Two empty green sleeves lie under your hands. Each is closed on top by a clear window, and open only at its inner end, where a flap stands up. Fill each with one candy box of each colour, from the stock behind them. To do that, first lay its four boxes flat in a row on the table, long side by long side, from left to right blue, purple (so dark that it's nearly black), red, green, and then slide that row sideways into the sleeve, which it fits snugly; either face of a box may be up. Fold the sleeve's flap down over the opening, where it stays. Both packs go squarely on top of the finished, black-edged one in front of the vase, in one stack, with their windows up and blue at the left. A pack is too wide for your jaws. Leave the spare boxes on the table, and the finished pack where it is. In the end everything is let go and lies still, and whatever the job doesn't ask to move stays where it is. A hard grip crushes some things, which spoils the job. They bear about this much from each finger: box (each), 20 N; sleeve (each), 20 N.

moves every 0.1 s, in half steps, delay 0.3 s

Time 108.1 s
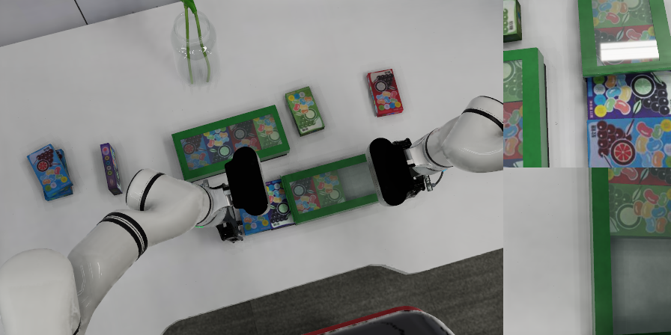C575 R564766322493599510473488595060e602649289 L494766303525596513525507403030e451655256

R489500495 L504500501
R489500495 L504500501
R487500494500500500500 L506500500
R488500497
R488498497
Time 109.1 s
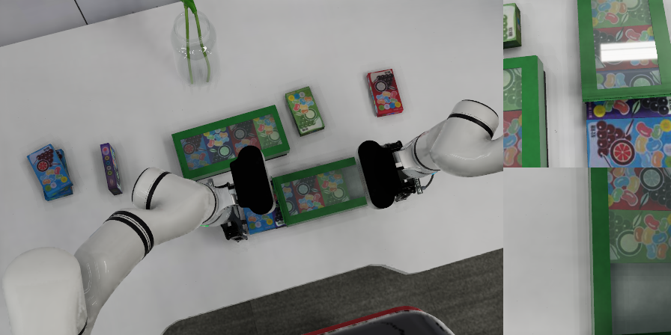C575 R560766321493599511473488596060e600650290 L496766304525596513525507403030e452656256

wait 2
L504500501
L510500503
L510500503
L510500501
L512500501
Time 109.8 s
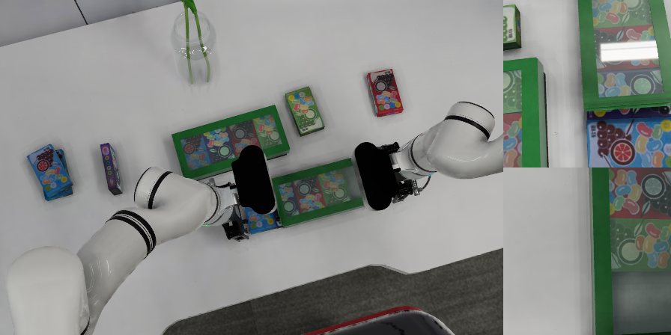C575 R559766321493599511473488596060e600650290 L496766304525596513525507403030e453656257

L512500501
L512498501
L512498503
L510500503
R496500499 L506500500
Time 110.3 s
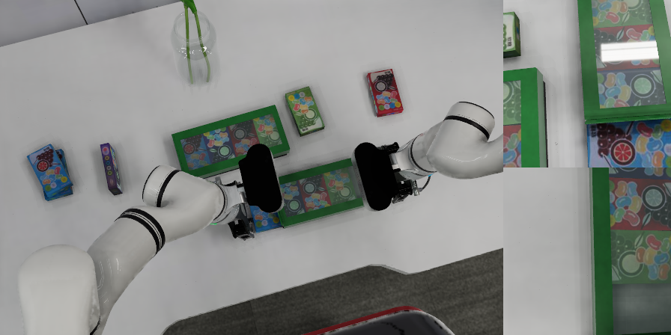C575 R559766321493599511473488595060e600650290 L498766305525596513525507403030e455656257

R492500498 L504500499
R488500497
R492500498
R492500498 L504498501
R490500497
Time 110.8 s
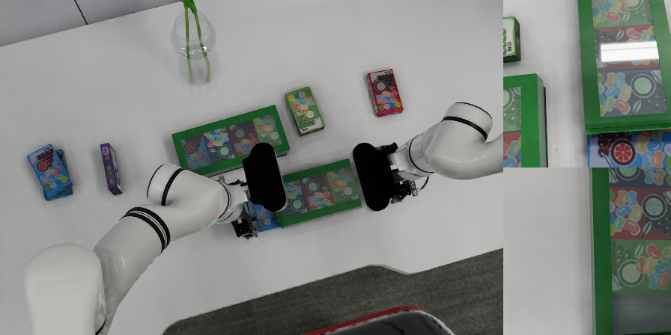C575 R558766320493599511473488596060e599650290 L500766305525596513525507403030e457656257

R487500496
R490500497
R492500498 L502500499
R490500497
R488500497
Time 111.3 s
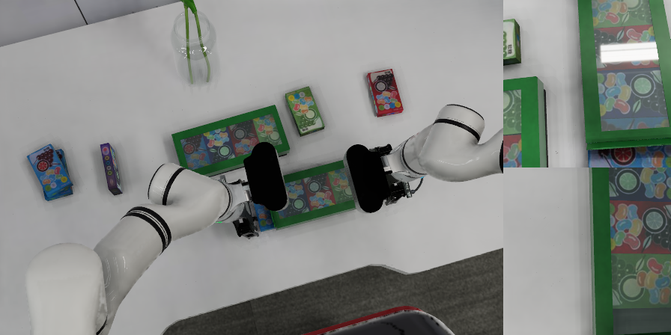C575 R556766320493599511473488596060e598650290 L500766305525596513525507403030e457656257

R490500497
R492500498 L502500501
R490500497
R488500499 L502500501
R490500499
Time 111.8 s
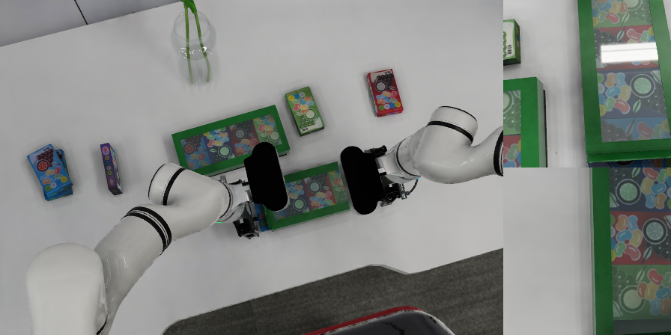C575 R554766319493599511473488596060e596651290 L500766305525596513525507403030e457656257

R492500500
R492500498 L501500502
R490500497
R494500498
R496500499
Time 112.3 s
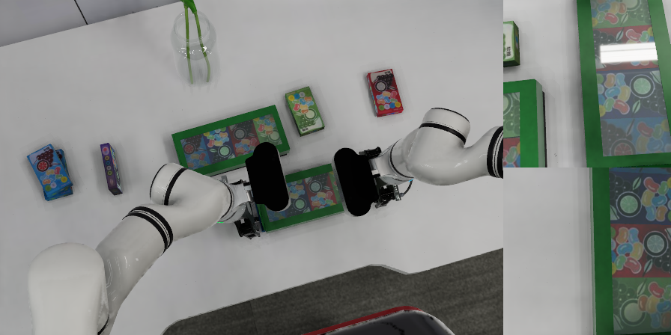C575 R551766318493599511473488596060e595651291 L501766305525596513525507403030e457656258

hold
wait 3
R505498505500500500494 L496492499501498498494
R510496509500500500494 L490482497501498498494
R512496510508500508488 L482474497510498509488
R512500510514500516488 L477470500518496518488
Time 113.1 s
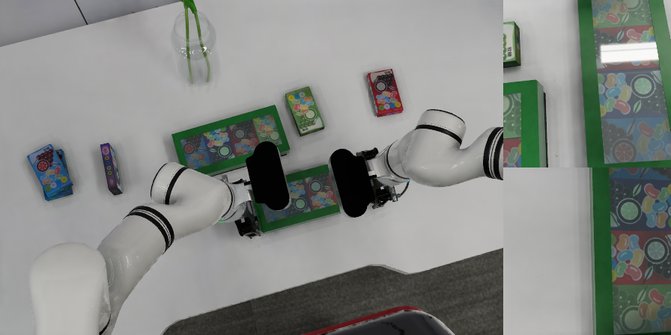C575 R551766318493599510473488595060e595651290 L501766305525596513525507403029e457655258

R516502500515498519488 L486468504523502521489
R515500500515498519488 L490466512525502522494
R509502498515496521488 L509476511525502522500e517522492
R506504500515498521488e554524442 L519486514523500521500e536542483
R505506497509500511488e530522459 L528502504511500512500
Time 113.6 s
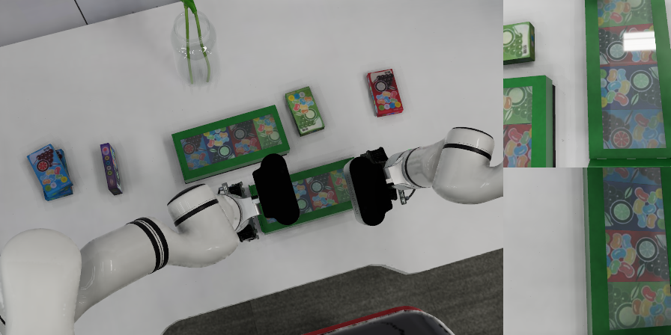C575 R551766319481596519473476593042e604652286 L499759304515596524529519406012e451650260

R502510492501502502488 L531508502
R495506496500500500488 L505510505
R500502500500500500488 L492510498
R504502501500500500491 L480510496e482518482
R506502502500502500495 L476508497e480520482
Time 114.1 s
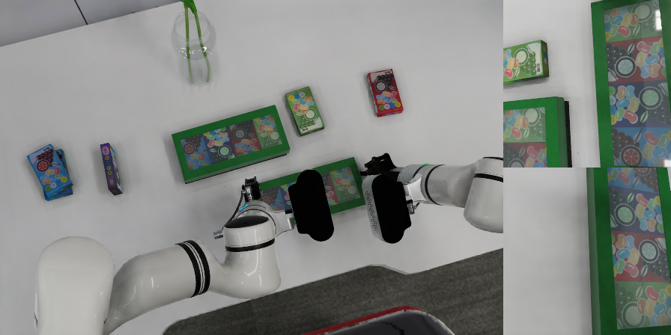C575 R550767319471592526474466590019e612656278 L505758306505593536525534409010e457655258

R507500504 L479512494
R505500504 L483510495
R506500502 L487508496
R504500501 L490508497
L490510499
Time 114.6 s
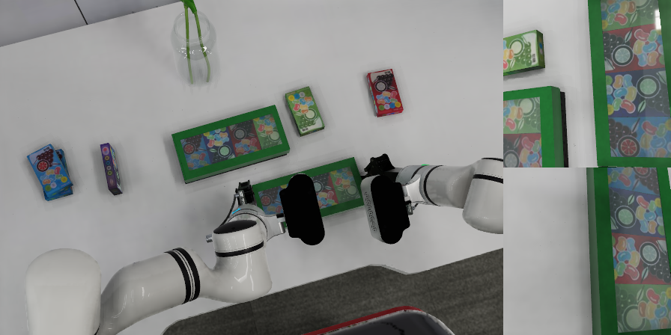C575 R550767319470592526475466590010e612656278 L500760305505593536525534409009e455657256

L490510499
L490510499e496516486
L492508498e496516484
L495506496
L496502499
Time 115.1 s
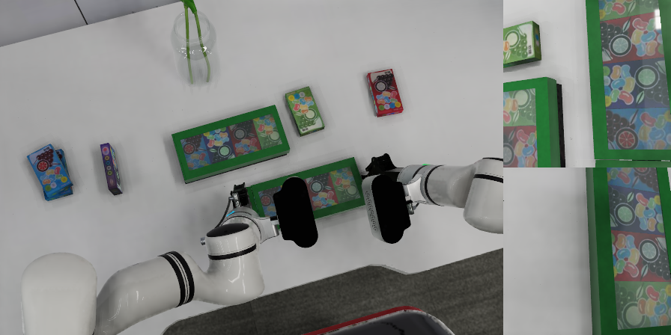C575 R551767319471592527475466591010e612656278 L499762305505593536525534409009e454658255

hold
hold
L498508499
L496516499
R498500499 L504518499501502496500
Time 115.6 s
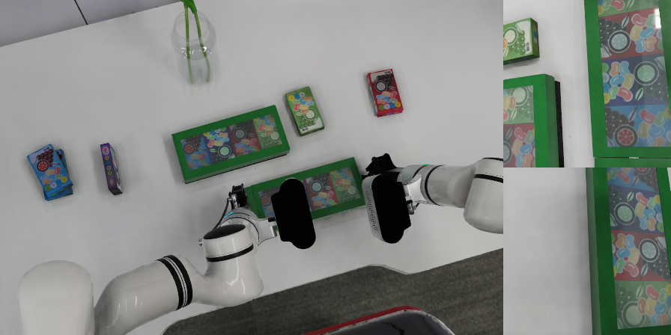C575 R551767319471592527475466591010e612656278 L498763304505593536525534409009e453660253

R496500499 L508516500502502492500
R494500498 L508508500
R494500498 L508504500501502496500
R494500498 L512504503502504494500
R494500498 L512504503502504494500
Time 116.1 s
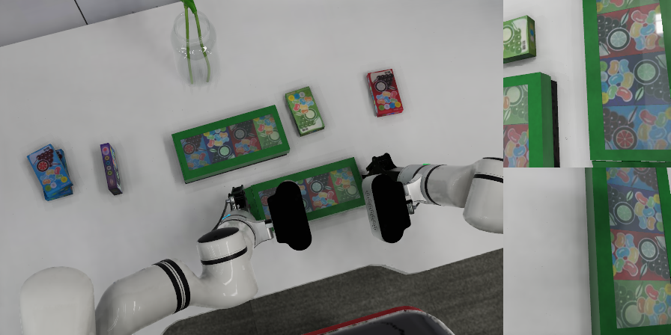C575 R551767319471592527475466591010e612656278 L499766305507593537526534410009e453661252

R492500498 L508502502
R490500497 L508500502e504508493
R488500497 L510500501e506508493
R487500496 L511500499
R488498497 L508500500
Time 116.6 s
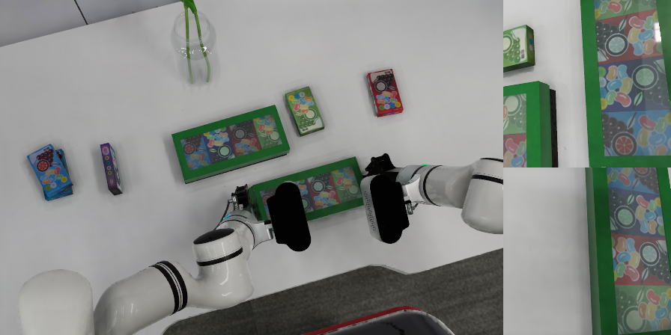C575 R551767319471592527475466591010e612656278 L500766305511592537525534409009e453662251

R490498497 L506500502
R490498497 L506498500
R490498497 L508498500
R490498497 L506498500
R492498498 L506498502
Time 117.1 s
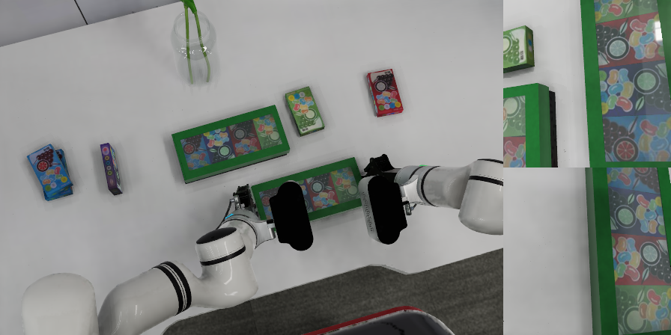C575 R550767319472592527475466591010e611657278 L501767305510592537525534409009e454663250

R492498498 L506498502
R492498498 L506498502
R492494498 L506494502
R492488498 L506488500
R494470500 L508470500
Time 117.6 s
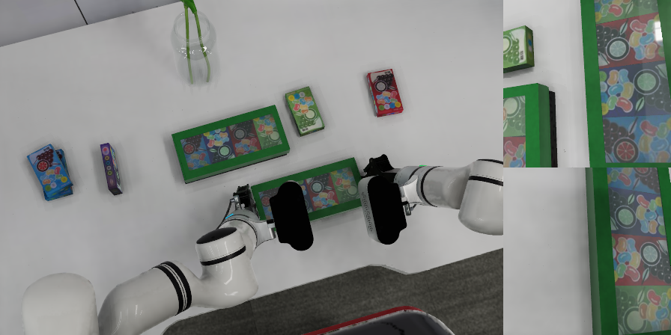C575 R550767318472592527475466591010e612656278 L501767305510592537525534409009e454662251

R496456501 L508456502
R486442506 L499442510
R476434512 L490434514
R455448527 L467450528
R440468537501496502500 L452472538
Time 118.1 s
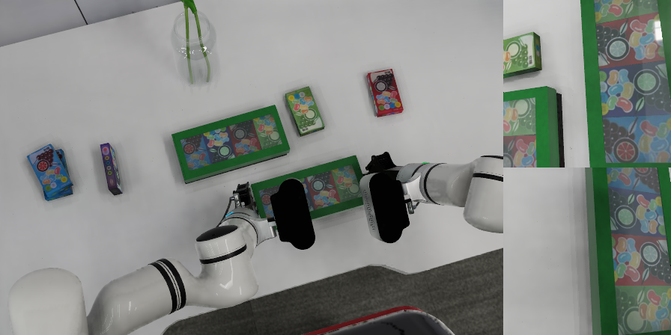C575 R550760318472592526475467591010e612654280 L501759305510592537525533409009e450660252

R433480539e451508528 L447482539
R433488539e445514524 L447488541
R432498535 L445494541501498498500
R430498536 L442496542
R431496537 L445496541
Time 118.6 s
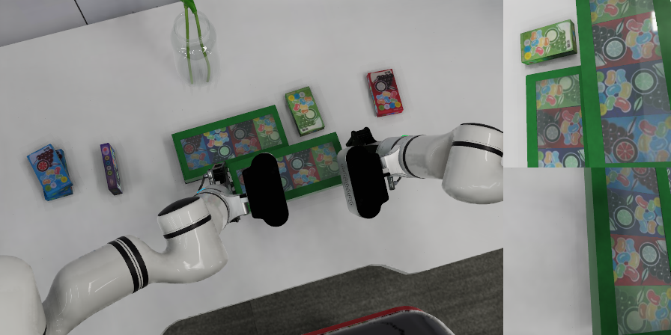C575 R539752326471592527474466590010e607651286 L490752312510592537524534409009e443653254

R436496534 L450496538
R446498528 L460496532e493500496
R454498522 L470496527e495502495
R468498512 L484500512
R474500511 L490504507
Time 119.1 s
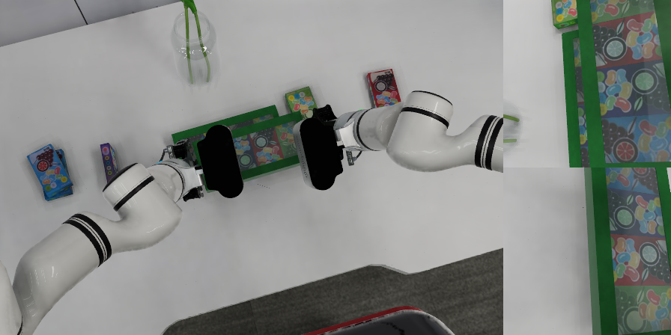C575 R524752336471592527474466590010e591652291 L475751323510592537524534409009e438650254

R476504512 L490504512
R474502511 L488506511501496498500
R481504507 L496506507
R483502508 L498504506
R484502506 L498502506
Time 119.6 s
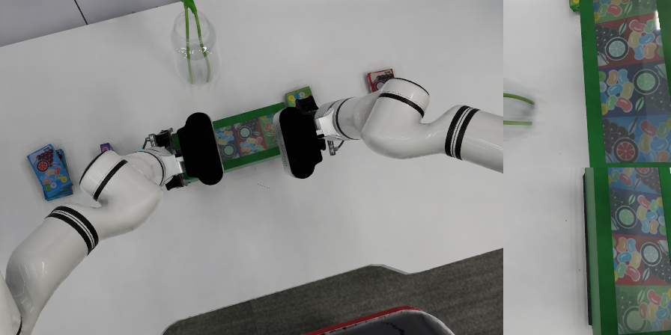C575 R518753339471592526474466590010e584652292 L469752325510592537526534410009e438650254

R483500508 L498502506
R486500506 L500502506
R486500506 L500502506
R489500503 L503500505
R491498502 L506500502
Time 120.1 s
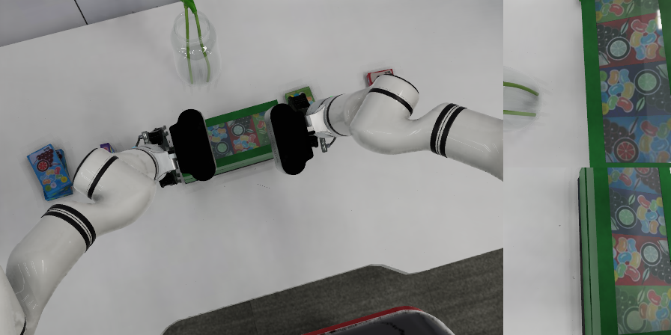C575 R516754340471592526474466590010e580653292 L467753327509592537526534410009e439651254

R495498503 L508500502
R495498503 L510500503
R496498501 L510498501
L510498501
R496498499 L508498500
